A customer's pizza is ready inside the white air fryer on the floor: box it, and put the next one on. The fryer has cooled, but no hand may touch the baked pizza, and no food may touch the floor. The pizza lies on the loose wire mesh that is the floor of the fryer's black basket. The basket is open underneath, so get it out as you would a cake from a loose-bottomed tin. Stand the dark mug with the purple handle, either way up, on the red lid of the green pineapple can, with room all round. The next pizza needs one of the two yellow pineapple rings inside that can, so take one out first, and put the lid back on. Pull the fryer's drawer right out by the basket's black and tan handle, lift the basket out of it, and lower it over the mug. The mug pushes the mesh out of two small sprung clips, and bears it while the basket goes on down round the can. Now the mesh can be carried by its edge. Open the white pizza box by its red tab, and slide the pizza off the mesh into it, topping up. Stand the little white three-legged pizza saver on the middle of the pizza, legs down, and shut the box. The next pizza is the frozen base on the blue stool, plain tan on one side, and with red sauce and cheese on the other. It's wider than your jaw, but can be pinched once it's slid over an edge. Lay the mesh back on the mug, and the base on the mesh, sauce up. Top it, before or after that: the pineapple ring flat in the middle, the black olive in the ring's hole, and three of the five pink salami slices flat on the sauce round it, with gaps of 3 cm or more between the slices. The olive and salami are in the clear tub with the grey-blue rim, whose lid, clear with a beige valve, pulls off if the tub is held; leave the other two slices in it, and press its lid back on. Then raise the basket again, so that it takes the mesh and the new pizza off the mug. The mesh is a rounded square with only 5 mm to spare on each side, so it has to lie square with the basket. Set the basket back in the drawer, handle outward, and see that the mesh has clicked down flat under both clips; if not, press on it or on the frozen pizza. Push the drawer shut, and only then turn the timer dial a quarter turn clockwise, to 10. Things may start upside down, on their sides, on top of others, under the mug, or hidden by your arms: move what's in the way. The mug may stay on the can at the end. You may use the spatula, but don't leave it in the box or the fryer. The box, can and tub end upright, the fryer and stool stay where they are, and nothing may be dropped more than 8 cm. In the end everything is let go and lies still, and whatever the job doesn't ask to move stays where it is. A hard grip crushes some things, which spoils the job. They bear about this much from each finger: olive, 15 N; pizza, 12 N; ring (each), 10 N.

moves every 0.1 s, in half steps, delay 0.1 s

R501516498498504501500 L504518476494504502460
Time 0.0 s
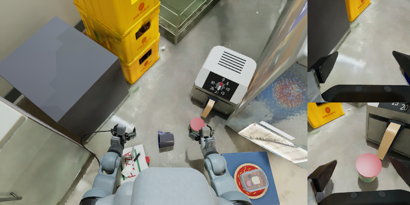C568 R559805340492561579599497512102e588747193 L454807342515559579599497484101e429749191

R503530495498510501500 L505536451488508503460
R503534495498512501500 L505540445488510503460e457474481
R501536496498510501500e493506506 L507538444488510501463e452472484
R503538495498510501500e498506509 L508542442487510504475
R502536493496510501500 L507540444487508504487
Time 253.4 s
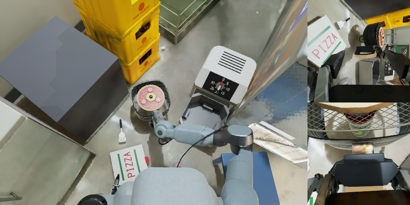C568 R497825353491591541596497528060e588726299 L448785266506545589522413543078e411675157

R498486499
R497480497
R498476499
R502476499
R501472498
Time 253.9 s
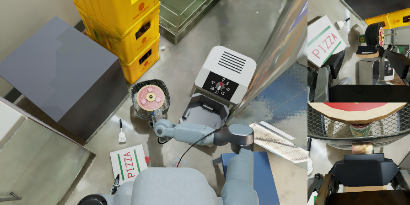C568 R497820353491591541596497527060e588724300 L448785266506545589522413543078e411675157

R499468498
R498462499
R499458498e512496497
R499458498e513498496
R499460496
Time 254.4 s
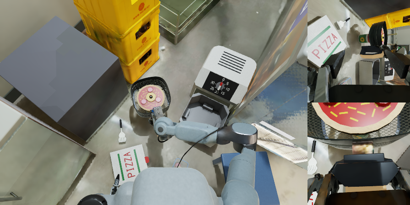C568 R497811354491590542596497527060e590722300 L448785266506545589522413543078e411675157

R498460494
R498456501
R498460501
R499464498
R501470498
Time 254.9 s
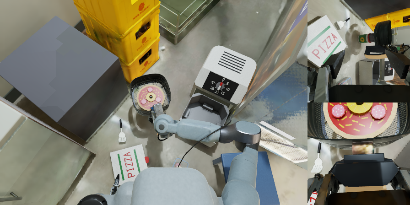C568 R497801353491591541596497527060e592719301 L448785266506545589522413543078e411675157

R500474500
R500476500
R500474500
R499470502
R499466504e506472513
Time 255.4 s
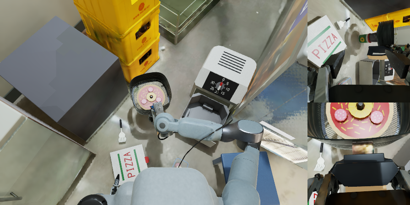C568 R497795353491591541596497527060e593717302 L448785266506545589522413543078e411675157

R499462502e506466515
R499458504
R499474502
R499490502
hold
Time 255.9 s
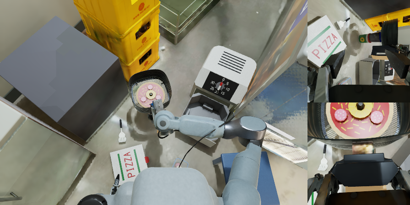C568 R497788353491591541596497527060e594712304 L448785266506545589522413543078e411675157

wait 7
R526498490500508500490
R551498481500518500490
R563500474498522501490
R558502469499520502490
R558500471499520502490e537484483
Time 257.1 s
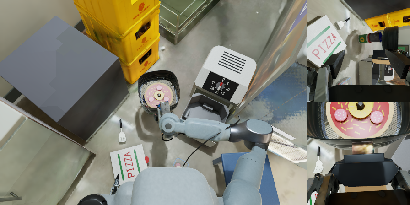C568 R507787350496591542599497515060e600712301 L448785266506545589522413543078e411675157

R558500471498522501490e534478488
R561498472499520498490
R559498473500520500490
R560502471498520501490
R558502471498520501490e532476483
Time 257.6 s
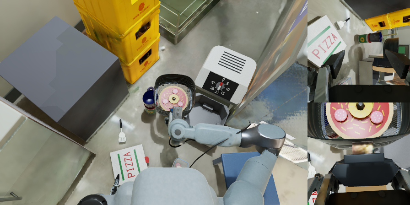C568 R523787343504591542600498495060e609709295 L448785266506545589522413543078e411675157

R559500473500522500490e531470485
R561498474499520498490
R563500474498520499490
R563502472498522501490
R560502471498522501490e533472476
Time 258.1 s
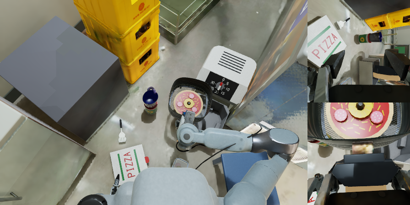C568 R539786337512591540597498475060e618704290 L448785266506545589522413543078e411675157

R561502472500520500490e529466479
R556504478500518500490
R552510479500518500490
R540520480498514501490
R536528480498512499490e512486490
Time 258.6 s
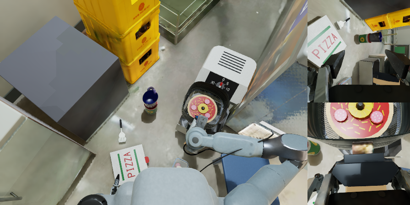C568 R553787332518591538591499459060e625699283 L448785266506545589522413543078e411675157

R527536484498508499490e504486501
R523540492499506498490
R516542498
R509544495
R503538495
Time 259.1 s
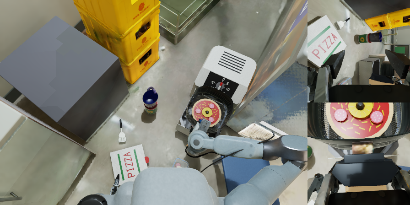C568 R558796330521591536589498454060e626699282 L448785266506545589522413543078e411675157

R503524497e493492512
R503520497e494488514
R504518501
R506520500
R506520498
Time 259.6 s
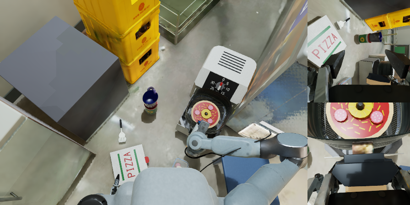C568 R558801330521591536589498454060e624699284 L448785266506545589522413543078e411675157

R505520495
R503520495
R503518497e494496510
R503512497e496492509
R504504499
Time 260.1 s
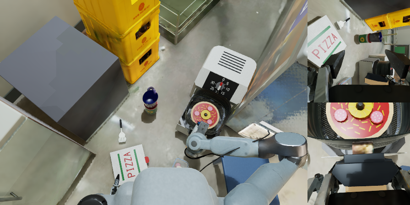C568 R558804329521591536589498454060e623700285 L448785266506545589522413543078e411675157

R502502501
R504504499
R504504499
hold
hold
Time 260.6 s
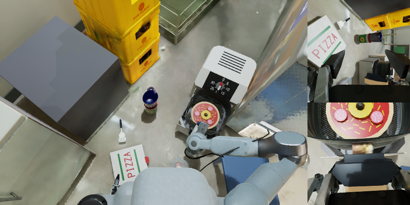C568 R558805329521591536589498454060e623700286 L448785266506545589522413543078e411675157

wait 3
R500504500
R501510502
R501512502
R502514499
R499526498
R499540498
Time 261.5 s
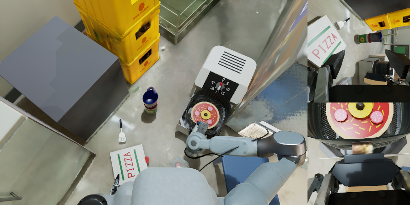C568 R558807330521591536588498453060e622701286 L448785266506545589522413543078e411675157

R501546496
R505546495
R503546497
R503546497
R503544497
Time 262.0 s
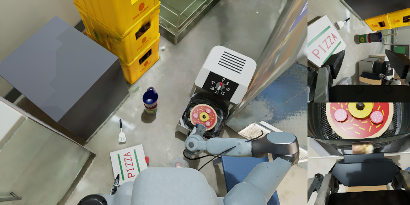C568 R558818330521591536589498454060e619706287 L448785266506545589522413543078e411675157

R503544497e494534487
R503542497e496534485
R501536496
R499528498
R500524500
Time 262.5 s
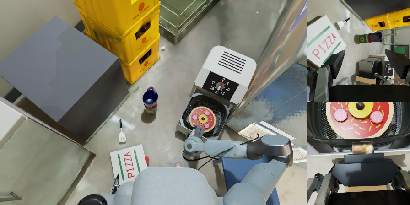C568 R558828330521591536589498454060e617712285 L448785266506545589522413543078e411675157

R502524499
R501522498e498520486
R501514498e502518485
R501506496
R503502497
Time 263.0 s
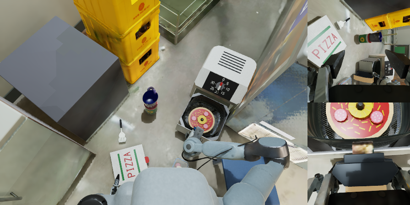C568 R558832330521591536589498454060e616716284 L448785266506545589522413543078e411675157

R503502497500500500517
R503502497500500500517
R503502495500500500515
R502506491498500501505
R502506491
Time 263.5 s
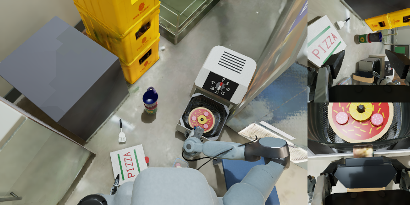C568 R558831331521591537589499453076e616716284 L448785266506545589522413543078e411675157

R502504493
R501502496
hold
hold
R496494495503500497500
R496488493509500493500
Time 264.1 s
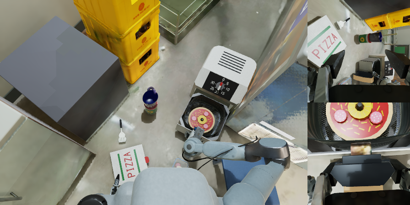C568 R558832330521590537588498453076e616716283 L448785266506545589522413543078e411675157

R491484490509500493500
R492484488509500495500
R494490493506500498500e500512492
R496500495e501510489
hold
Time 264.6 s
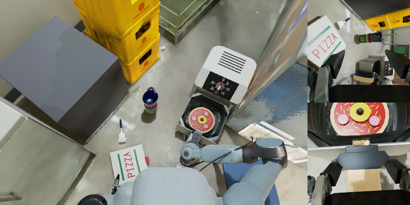C568 R557829328525587543588498453076e615718284 L448785266506545589522413543078e411675157

hold
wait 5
R503468503
R506436507
R499418513
R495420512499498502500e526470489
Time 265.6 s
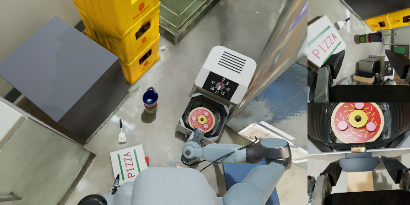C568 R559821329526587542588497453076e618714283 L448785266506545589522413543078e411675157

R499426517499498502460e525472487
R503432524499500502460
R514460542501500502460
R522484564502500501460
R527498559502500499466
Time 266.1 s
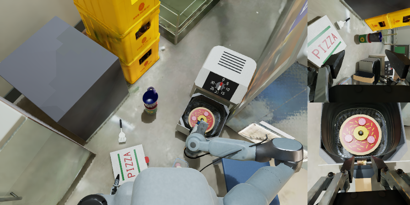C568 R561807335524588541589497454027e623707281 L448785266506545589522413543078e411675157

R528500563502502499481
R529504565
R531502572
R530502570
R532504570
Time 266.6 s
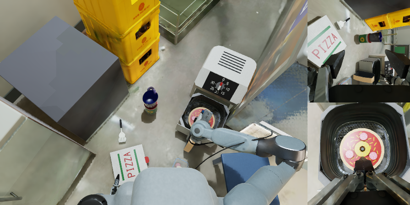C568 R568808350525588541588497453000e623705282 L448785266506545589522413543078e411675157

R530504568
R529512567
R529522565
R524520549
R522532542
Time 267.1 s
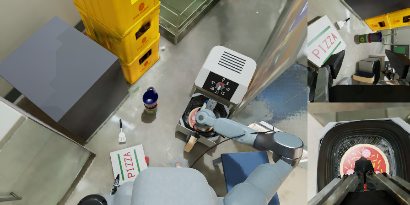C568 R575812366525588541588497453000e621706285 L448785266506545589522413543078e411675157

R518548541e481530505
R518542528e484528502
R517546524
R516554533
R515546525
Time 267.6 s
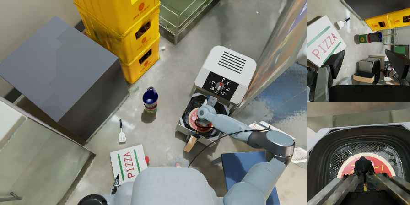C568 R579823375524588541588498453000e616711287 L448785266506545589522413543078e411675157

R521548523
R517556531
R514544521
R517532516e484522500
R514528521e482522501
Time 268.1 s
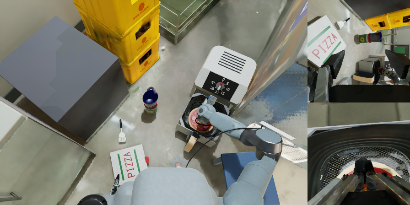C568 R583834381525588541588497453000e610717290 L448785266506545589522413543078e411675157

R505526511
R504518505
R499516502
R498516501
R498514501
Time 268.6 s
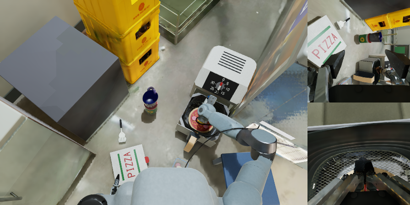C568 R584839383525588541588497453000e606720291 L448785266506545589522413543078e411675157

R498516501
R498510501
R497508497
R492484494
R489464491
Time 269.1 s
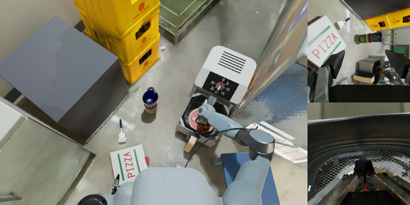C568 R585841383525588541588497453000e606721290 L448785266506545589522413543078e411675157

R485450490
R480444487
R475436476
R470428469e540480472
R465426466e537482471
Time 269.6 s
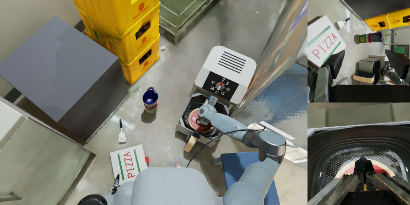C568 R583828377526588541588496452000e613715287 L448785266506545589522413543078e411675157

R462430463
R463434458
R464436460
R461452449501496504540
R461464442501498504540
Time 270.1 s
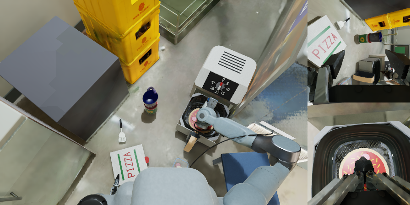C568 R577812367526588541588496453004e621711282 L448785266506545589522413543078e411675157

R470480459501498502540
R469492455500498500540e504510486
R471492442500500500536e505512482
R467496443499498502523
R468494447501498502509
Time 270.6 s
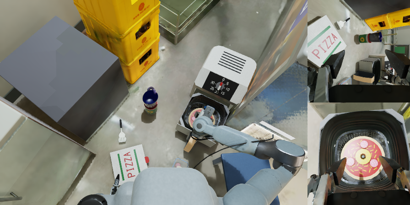C568 R570808354525588541588497453071e624711278 L448785266506545589522413543078e411675157

R468494436
R469498440
R469496442
R468494438
R469498442
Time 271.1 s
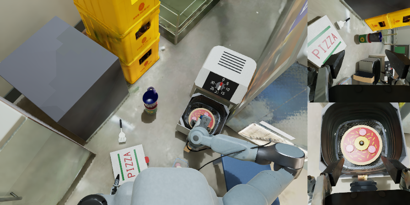C568 R564806340525587542588497453076e624712276 L448785266506545589522413543078e411675157

R470512452
R475524455
R480544464
R488558480e482520509
R495560491e482520509
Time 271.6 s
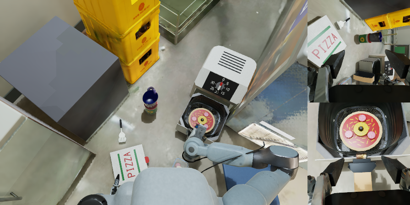C568 R558812330524588542588498453076e622717275 L448785266506545589522413543078e411675157

R500550494
R499540496502500499500
R497524497
R496520495
R496520499
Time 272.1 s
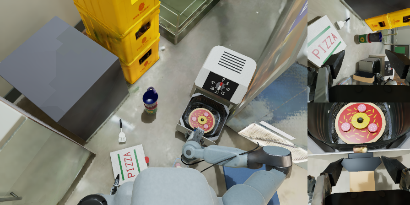C568 R558822329525587542588498453076e619721276 L448785266506545589522413543078e411675157

R497520497
R497518497
R497516497
R497516497
R495516497
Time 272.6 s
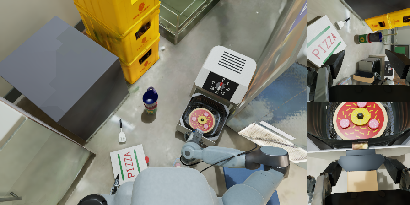C568 R558827328525587542588498453076e618722276 L448785266506545589522413543078e411675157

R496512499
R498506499
hold
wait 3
R503502512
R508502521
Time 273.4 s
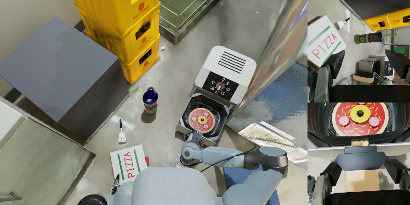C568 R558829328524587542588498453076e617723276 L448785266506545589522413543078e411675157

R514500529
R516500533
R526498547501502498500
R535496565505502496500
R543492579507502496500
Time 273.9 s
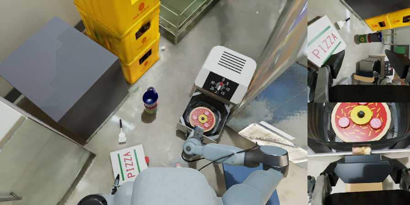C568 R561830334524588542589497454076e617722276 L448785266506545589522413543078e411675157

R543492579
R530492554
R530492556
R532498562504500499500
R529494552e501502496
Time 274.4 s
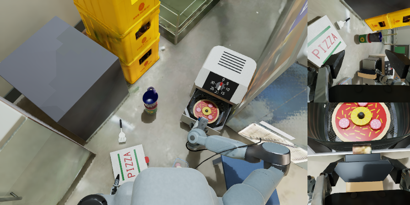C568 R568830348525587543589497454076e618720278 L448785266506545589522413543078e411675157

R532492555e501504496
R535498557
R529498544
R532492555505502496500
R532496562
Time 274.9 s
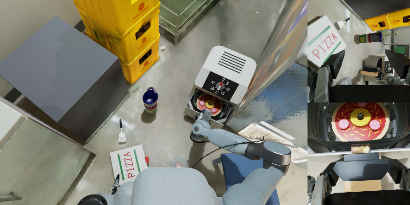C568 R575830360526586545588497453076e617720279 L448785266506545589522413543078e411675157

R527494551
R532490555
R532494562504500499500
R529492550e493506504
R532490555e491506505
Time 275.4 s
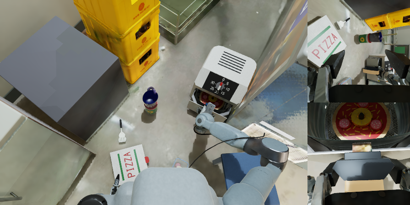C568 R581830372527585546589497454076e615720282 L448785266506545589522413543078e411675157

R533498559502502499500
R527496544
R528490542
R522494540504500499500
R520494540
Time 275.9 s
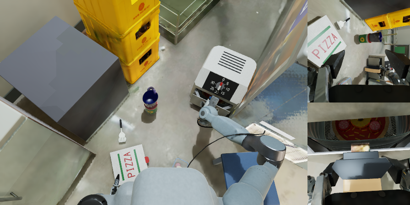C568 R587830383527584547589497454076e613721284 L448785266506545589522413543078e411675157

R520492534
R517492531
R516494529
R516494529
R516494529
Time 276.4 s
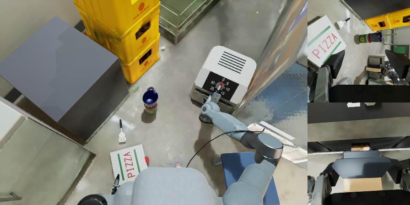C568 R590830389527583548589498454076e611721286 L448785266506545589522413543078e411675157

R512492520
R507492510
R497478497
R492462486
R482454482
